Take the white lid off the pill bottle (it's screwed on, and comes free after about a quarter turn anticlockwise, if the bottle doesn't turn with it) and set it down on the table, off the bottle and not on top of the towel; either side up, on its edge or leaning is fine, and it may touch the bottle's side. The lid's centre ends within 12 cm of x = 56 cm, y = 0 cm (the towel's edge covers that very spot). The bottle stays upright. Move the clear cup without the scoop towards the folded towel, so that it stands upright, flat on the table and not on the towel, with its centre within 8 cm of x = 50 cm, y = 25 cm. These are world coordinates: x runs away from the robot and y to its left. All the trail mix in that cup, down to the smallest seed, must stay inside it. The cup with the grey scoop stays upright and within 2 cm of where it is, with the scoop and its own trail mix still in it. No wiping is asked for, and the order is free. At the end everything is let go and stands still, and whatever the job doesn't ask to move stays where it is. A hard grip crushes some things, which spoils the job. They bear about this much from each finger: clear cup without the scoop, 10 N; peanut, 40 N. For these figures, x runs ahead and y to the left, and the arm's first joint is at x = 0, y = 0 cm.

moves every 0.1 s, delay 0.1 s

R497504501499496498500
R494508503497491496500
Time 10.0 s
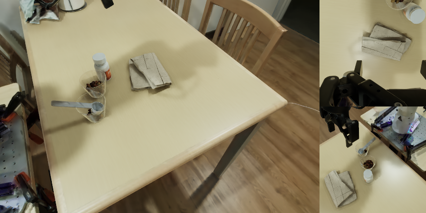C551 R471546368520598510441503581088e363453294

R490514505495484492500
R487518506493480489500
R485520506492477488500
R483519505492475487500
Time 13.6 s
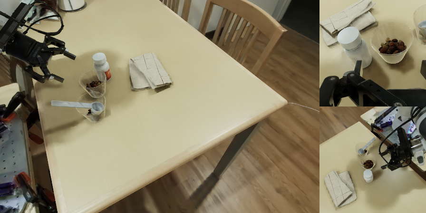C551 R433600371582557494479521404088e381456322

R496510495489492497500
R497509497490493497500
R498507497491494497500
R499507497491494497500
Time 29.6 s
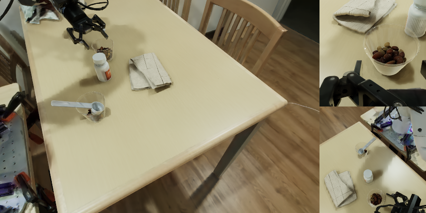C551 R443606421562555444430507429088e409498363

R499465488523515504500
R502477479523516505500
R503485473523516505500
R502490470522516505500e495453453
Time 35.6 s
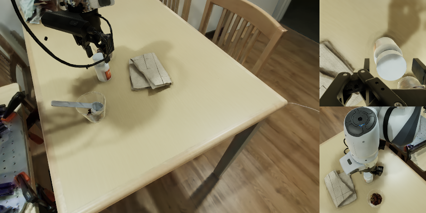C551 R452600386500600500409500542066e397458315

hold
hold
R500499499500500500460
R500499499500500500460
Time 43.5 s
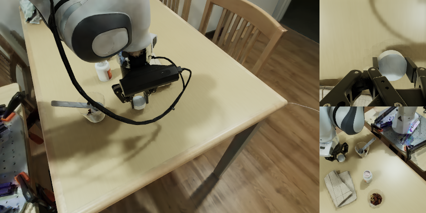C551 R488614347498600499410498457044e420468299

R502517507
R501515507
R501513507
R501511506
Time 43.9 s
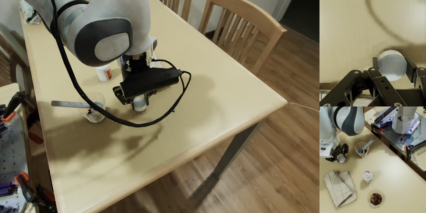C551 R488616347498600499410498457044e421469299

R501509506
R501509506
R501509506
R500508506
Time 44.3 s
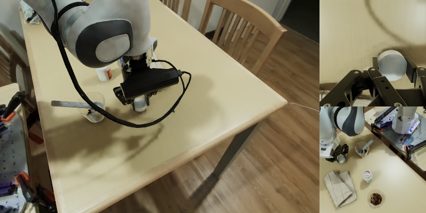C551 R488617348499600499410499457044e422469299

R500506504
R500503502
hold
R501498499
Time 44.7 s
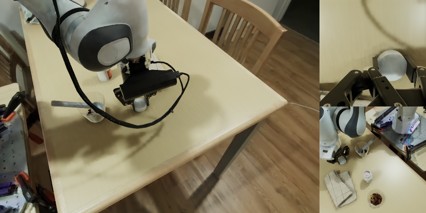C551 R488619349500600500409500458044e424470300

R501498499
R500498499
hold
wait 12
R498500499499500501521
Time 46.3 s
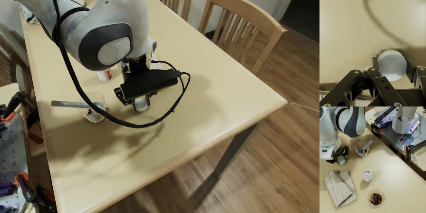C551 R488619349501600500409501458044e423470300

R498500499499500501521
R498500499499500501521
R499500499500500501513
hold
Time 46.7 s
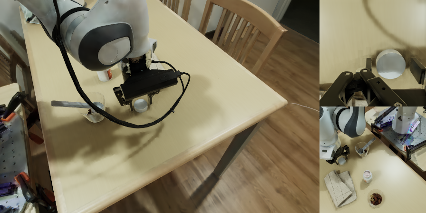C551 R488619349500600500409500458063e423470300

hold
hold
hold
hold
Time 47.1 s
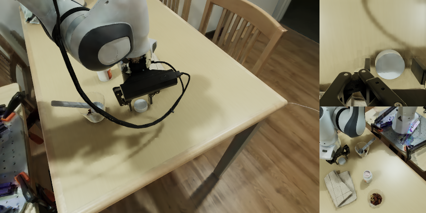C551 R488619349500600500409500458065e423470300

hold
hold
hold
R500486501
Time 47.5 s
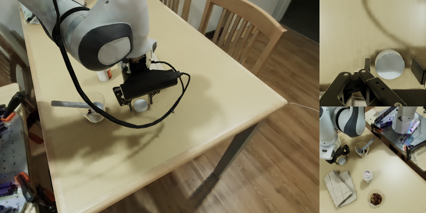C551 R488619349500600500409500458065e423470299

R500472501
R500450500499499500523
R500434498499499499523
R499429496498499498520
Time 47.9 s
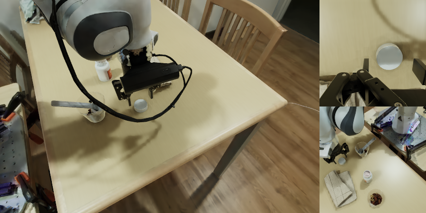C551 R488611350498600501409499458073e418467299

R498431494498499498510
R497454492498500498500
R496475492
R497493493
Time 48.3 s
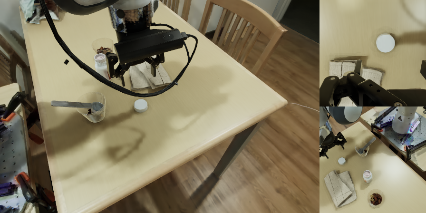C551 R489592350499600501409499458088e405459302

R498501496
R500503498
R501502499
R502501500
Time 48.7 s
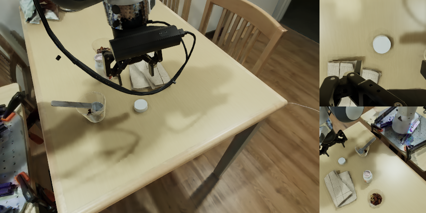C551 R488591349499600499409499458088e402458303

R502501501
R502500502
R502500502
R502500502
R502500502
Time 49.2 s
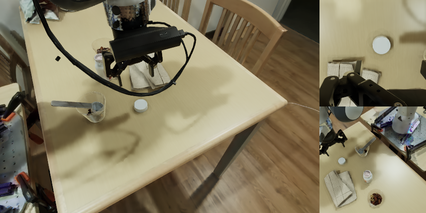C551 R488591348499600499409499458088e402458303

R501501502
hold
hold
hold
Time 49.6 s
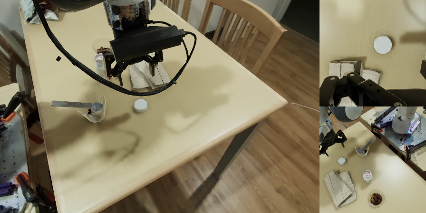C551 R488591349500600500409500458088e402458303

hold
hold
hold
hold
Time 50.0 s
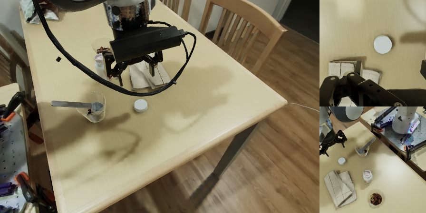C551 R488591349500600500409500458088e402458303

hold
hold
hold
hold
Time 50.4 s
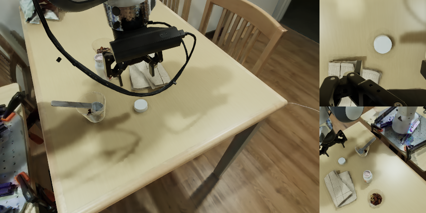C551 R488591349500600500409500458088e402458303

hold
hold
hold
hold
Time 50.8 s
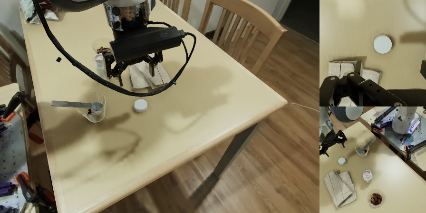C551 R488591349500600500409500458088e402458303

done
